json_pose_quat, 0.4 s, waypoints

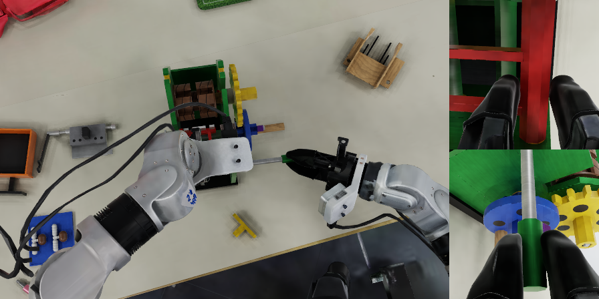R 285 -119 112, 56 79 -26, 49 -7 87, 13. L 307 23 117, 8 -21 -97, -99 14 -11, 15. Camera 149 32 835, 24 -7 -97, -27 -96 0
{"right": {"position": [0.285, -0.119, 0.112], "rotation": [0.047, 0.404, 0.682, 0.608], "gripper": 0.013}, "left": {"position": [0.307, 0.023, 0.117], "rotation": [0.040, 0.649, -0.752, 0.105], "gripper": 0.015}}

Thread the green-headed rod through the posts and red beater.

{"right": {"position": [0.288, -0.103, 0.112], "rotation": [0.046, 0.408, 0.680, 0.608], "gripper": 0.000}, "left": {"rotation": [0.041, 0.650, -0.752, 0.102], "gripper": 0.000}}
